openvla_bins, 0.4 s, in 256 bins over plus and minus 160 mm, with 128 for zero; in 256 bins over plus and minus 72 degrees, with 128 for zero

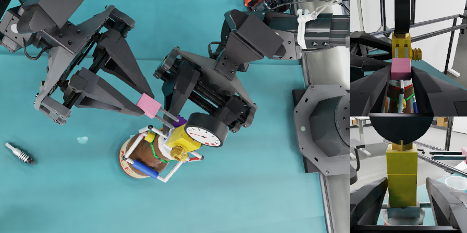R 10 25 534, -42 78 -47, -81 -56 -20, 38. L -42 -19 489, 80 57 18, -47 79 -40, 19. Camera 696, 37 -21 -90

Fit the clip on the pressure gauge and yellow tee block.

128 128 128 128 128 128 146 128 128 128 128 128 128 0
